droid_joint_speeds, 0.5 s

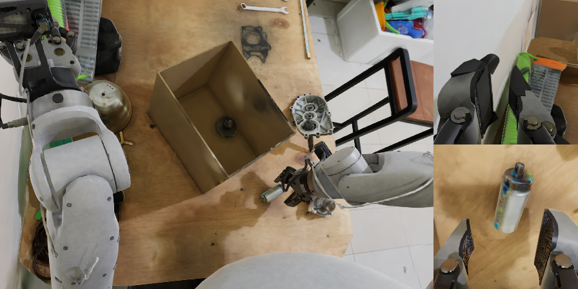R joints 31 -38 -64 -124 114 28 -30, 281 -237 64, 10 8 -99, -79 -60 -13, 52. L joints 81 -92 -87 -134 105 14 -46, 487 304 419, 95 31 0, 31 -95 0, 8. Camera 151 192 848, 29 -30 -91, -9 -96 28

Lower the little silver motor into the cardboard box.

[-0.36, -0.19, 0.07, 0.19, -0.06, -0.21, -0.01, 0.56, 0.00, 0.00, 0.00, 0.00, 0.00, 0.00, 0.00, 0.94]
